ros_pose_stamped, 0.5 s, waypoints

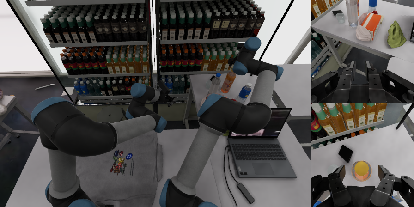R 877 -588 274, 48 -15 -86, -29 -96 0, 64. L 604 -133 222, 34 -66 -67, -89 -46 0, 20. Camera -54 -59 987, 64 3 -77, 2 -100 -2
right_pose: {position: {x: 0.8769, y: -0.5879, z: 0.2742}, orientation: {x: 0.955, y: -0.143, z: 0.258, w: 0.039}}
right_gripper: {position: 0.0637}
left_pose: {position: {x: 0.6038, y: -0.1332, z: 0.2220}, orientation: {x: 0.782, y: -0.473, z: 0.348, w: 0.210}}
left_gripper: {position: 0.0198}

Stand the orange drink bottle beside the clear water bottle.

right_pose: {position: {x: 0.8869, y: -0.5904, z: 0.2336}, orientation: {x: 0.955, y: -0.143, z: 0.257, w: 0.039}}
left_pose: {position: {x: 0.6035, y: -0.1334, z: 0.2213}, orientation: {x: 0.782, y: -0.473, z: 0.348, w: 0.210}}
left_gripper: {position: 0.0200}
